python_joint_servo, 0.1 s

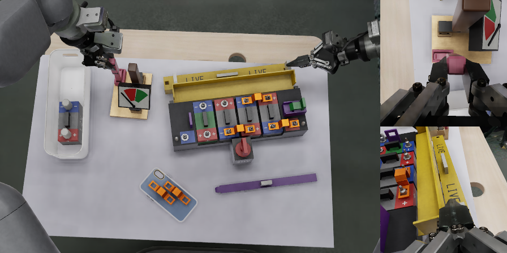R joints -164 -57 87 28 86 30 -84, 586 -190 103, -6 85 -52, 100 7 -1, 0. L joints 126 60 -56 -70 -64 -4 55, 553 250 136, -3 -29 -96, -100 5 1, 16. Camera 108 43 1230, 26 1 -97, 4 -100 0
right.servo_j([-2.856, -0.995, 1.523, 0.490, 1.509, 0.532, -1.467])
right.gripper.move(0.000)
left.servo_j([2.193, 1.050, -0.984, -1.223, -1.124, -0.075, 0.954])
left.gripper.move(0.016)

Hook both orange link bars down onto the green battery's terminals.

left.servo_j([2.138, 1.041, -0.983, -1.248, -1.126, -0.063, 0.989])
left.gripper.move(0.000)
